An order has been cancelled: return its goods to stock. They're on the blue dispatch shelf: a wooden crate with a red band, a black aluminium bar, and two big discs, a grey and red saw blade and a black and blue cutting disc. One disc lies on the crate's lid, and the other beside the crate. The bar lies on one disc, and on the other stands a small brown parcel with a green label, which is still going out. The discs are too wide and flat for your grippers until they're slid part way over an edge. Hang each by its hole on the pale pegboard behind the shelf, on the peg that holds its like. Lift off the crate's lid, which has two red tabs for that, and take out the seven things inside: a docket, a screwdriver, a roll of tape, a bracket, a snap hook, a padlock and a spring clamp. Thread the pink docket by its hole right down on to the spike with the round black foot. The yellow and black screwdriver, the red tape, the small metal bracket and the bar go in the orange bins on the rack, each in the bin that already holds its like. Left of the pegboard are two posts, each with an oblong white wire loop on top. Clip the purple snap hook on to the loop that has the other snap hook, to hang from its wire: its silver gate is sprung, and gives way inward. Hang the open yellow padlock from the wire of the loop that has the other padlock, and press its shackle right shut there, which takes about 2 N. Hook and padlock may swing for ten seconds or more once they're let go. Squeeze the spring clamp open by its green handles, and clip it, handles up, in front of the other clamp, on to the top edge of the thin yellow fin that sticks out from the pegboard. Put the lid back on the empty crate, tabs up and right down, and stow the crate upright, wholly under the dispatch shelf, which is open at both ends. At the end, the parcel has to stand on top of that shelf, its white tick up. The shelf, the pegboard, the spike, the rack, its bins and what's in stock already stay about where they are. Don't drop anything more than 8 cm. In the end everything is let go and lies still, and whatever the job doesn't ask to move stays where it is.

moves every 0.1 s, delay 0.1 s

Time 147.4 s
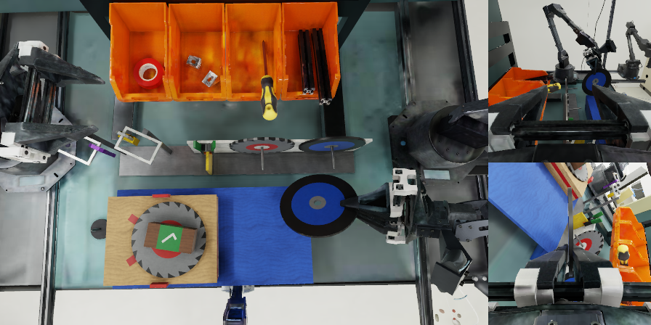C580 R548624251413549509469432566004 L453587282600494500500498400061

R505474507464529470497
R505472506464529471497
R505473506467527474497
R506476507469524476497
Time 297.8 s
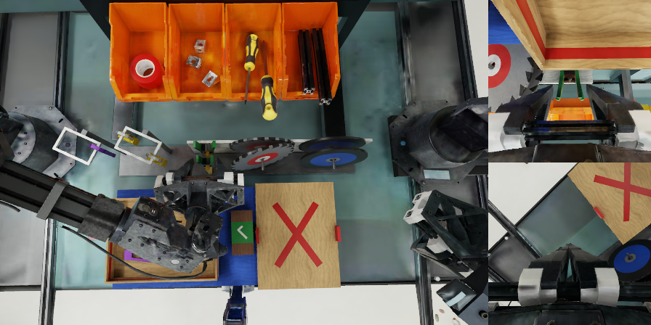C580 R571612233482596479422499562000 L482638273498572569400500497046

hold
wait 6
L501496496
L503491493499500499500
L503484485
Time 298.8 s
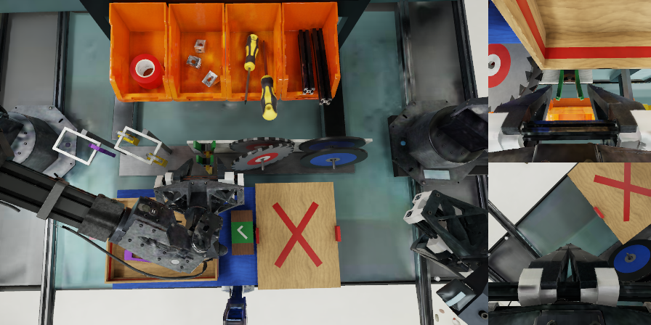C580 R571612233482596479422499562000 L482638273498572569400501497048

L502479477
L494473470495495495500
L488470467491489491500
L471474467484473484500
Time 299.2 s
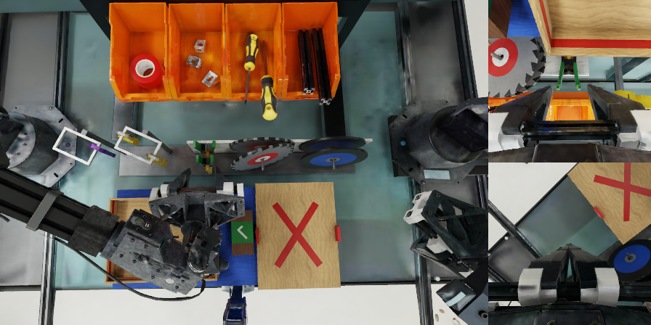C580 R571612233482596479422499562000 L480632265496575566401504490048

L456477466478459479500
L449481461476449480500
L447486455477446484500
L447491448480444491500
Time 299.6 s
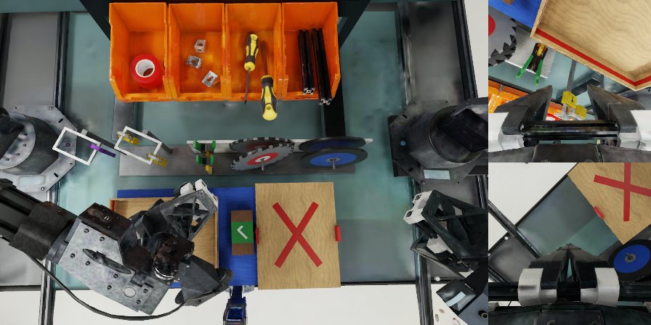C580 R571612233482596479422499562000 L466626251486591540428518433048

L446494442481444496500
L450499440485448501500
L455503440487453504500
L469511458492470505500
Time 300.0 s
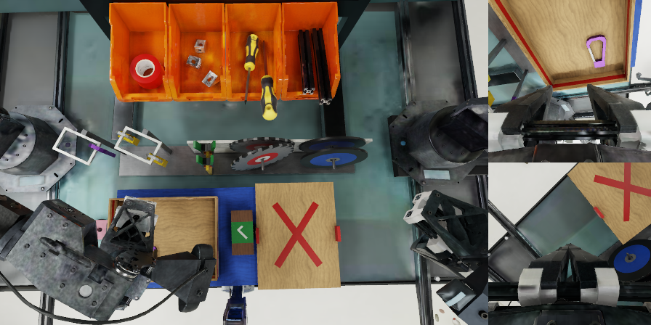C580 R571612233482596479422499562000 L450627231471595508489505401048

L482517476495485504500
L492514490497494501500
L497512495498497501500
L498507497
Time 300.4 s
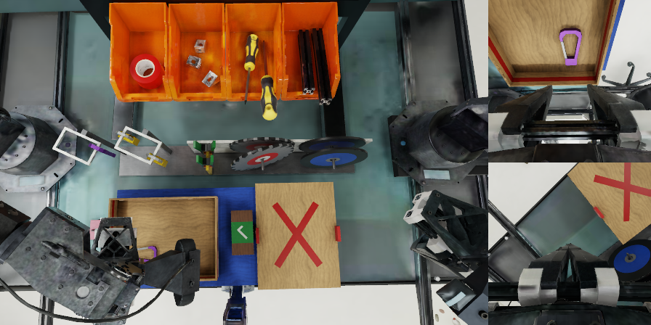C580 R571612233482596479422499562000 L446631226468595500502501400048

L498503497
L498502499
L498502499
L498502499
L498503499
L499502499
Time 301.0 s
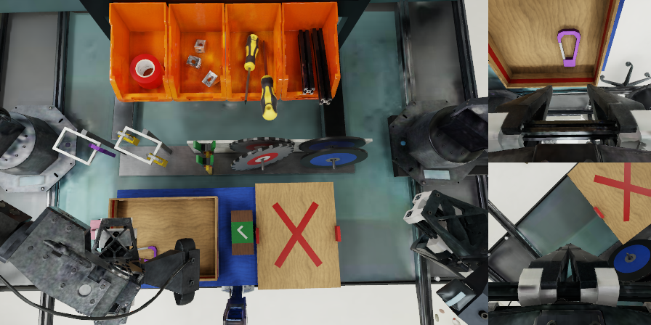C580 R571612233482596479422499562000 L446632226468595499502500400048

hold
hold
hold
hold
L499502500500500500482
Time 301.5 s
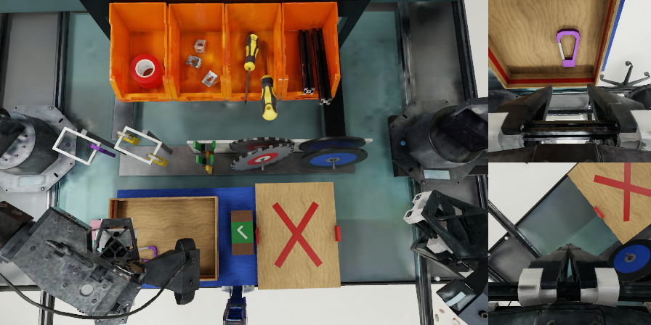C580 R571612233482596479422499562000 L446632225467595499503500400048

L499505500500500499482
L498511500500500500489
L498515500500499500500
L498520500
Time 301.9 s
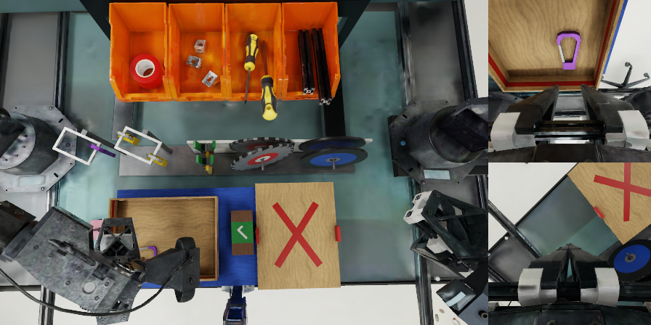C580 R571612233482596479422499562000 L446636225468595499504500400030

L498523499
L498521499
L499518499
L499512499
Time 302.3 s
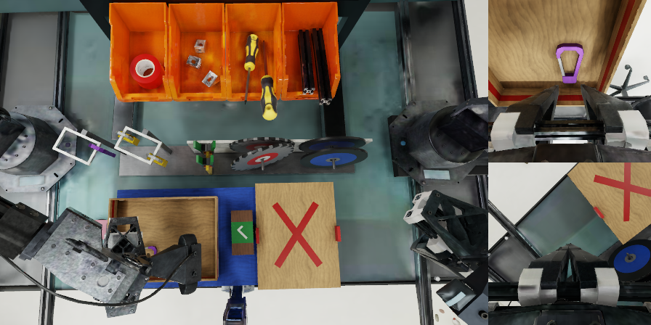C580 R571612233482596479422499562000 L445643225468595499505500400030

L499508500
L499504500
hold
hold
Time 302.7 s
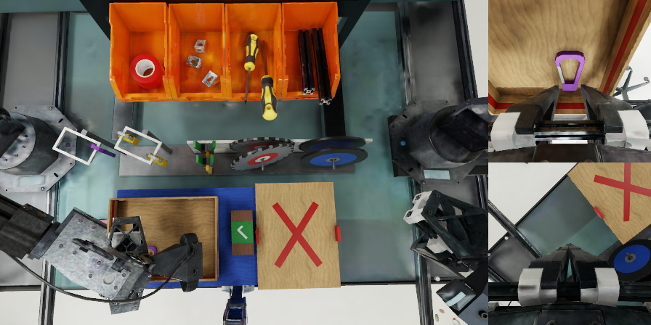C580 R571612233482596479422499562000 L445645225468595499505500400030

hold
hold
hold
L499499499500500500469
